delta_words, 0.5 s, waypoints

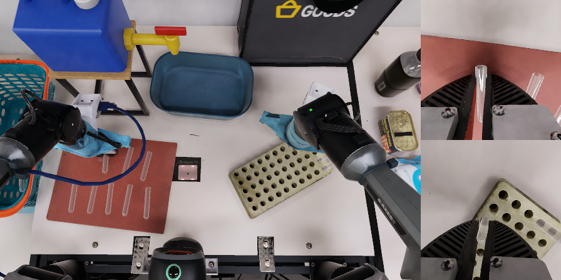R 190 636 182, 10 98 16, 89 -2 -45, 9. L -249 682 168, 0 100 4, 100 0 1, 9. Camera 849, 0 96 28, 100 0 0

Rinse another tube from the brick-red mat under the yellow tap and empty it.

R left 1 down 2 away 2 ccw 1 close 9 L right 42 up 54 away 10 tipaway 18 cw 1 tipright 2 close 9
